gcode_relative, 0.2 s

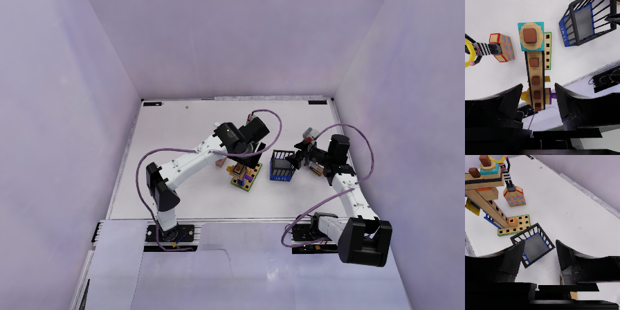R 295 -212 176, 61 74 -30, 78 -63 2, 71. L 231 -4 221, 40 -19 -90, -47 -88 -2, 70. Camera -178 27 953, 51 1 -86, 0 -100 -2

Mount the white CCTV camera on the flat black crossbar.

T1 G91 G1 X9.4 Y-20.8 Z-0.8 A-3.0 B1.9 C-2.2 S71.8
T2 G91 G1 X-2.3 Y2.7 Z3.3 A0.9 B0.3 C-0.3 S70.6
